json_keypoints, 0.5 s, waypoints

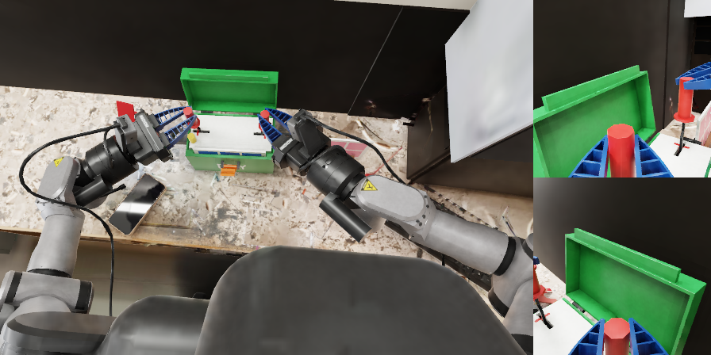R 441 45 229, 66 72 -22, 74 -68 -1, 18. L 435 211 218, 59 -81 9, -81 -59 0, 19. Camera 125 17 914, 26 2 -97, 8 -100 0
{"right": {"points": [361.8, -41.9, 254.9, 426.8, 57.3, 228.9, 454.6, 31.8, 228.4]}, "left": {"points": [365.1, 307.6, 207.1, 419.8, 199.6, 217.8, 451.1, 222.4, 217.7]}}

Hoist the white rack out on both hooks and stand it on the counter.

{"right": {"points": [360.8, -44.0, 396.7, 430.0, 51.1, 370.8, 445.1, 38.0, 370.7]}, "left": {"points": [353.0, 303.7, 345.8, 418.7, 203.5, 357.5, 434.5, 215.8, 357.2]}}
